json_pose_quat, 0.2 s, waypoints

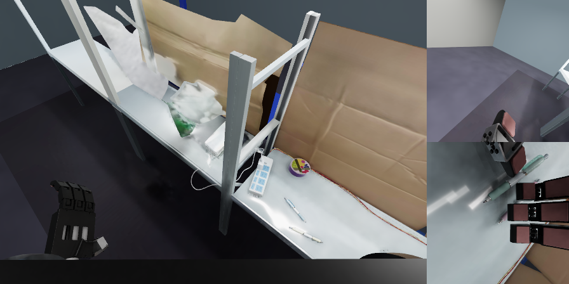R 188 -660 23, 55 68 -49, 78 -63 1, 16, tips -22 93 159, -27 114 143, -40 126 113, -38 146 89. L 320 485 222, 56 1 -83, -53 -77 -36, 122, tips -34 -91 164, 69 -223 214, 65 -250 188, 62 -267 155. Base. Camera 111 0 943, 64 0 -77, 0 -100 0
{"right": {"position": [0.188, -0.660, 0.023], "rotation": [0.214, -0.777, -0.376, -0.458], "gripper": 0.016, "thumb": [-0.022, 0.093, 0.159], "index": [-0.027, 0.114, 0.143], "middle": [-0.040, 0.126, 0.113], "ring": [-0.038, 0.146, 0.089]}, "left": {"position": [0.320, 0.485, 0.222], "rotation": [0.102, -0.900, 0.324, -0.275], "gripper": 0.122, "thumb": [-0.034, -0.091, 0.164], "index": [0.069, -0.223, 0.214], "middle": [0.065, -0.250, 0.188], "ring": [0.062, -0.267, 0.155]}, "base": [0.000, 0.000, 0.000]}

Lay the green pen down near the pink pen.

{"right": {"position": [0.188, -0.660, 0.019], "gripper": 0.017, "thumb": [-0.021, 0.093, 0.160], "middle": [-0.040, 0.127, 0.114], "ring": [-0.037, 0.147, 0.090]}, "left": {"rotation": [0.101, -0.900, 0.323, -0.276], "middle": [0.064, -0.250, 0.188]}}
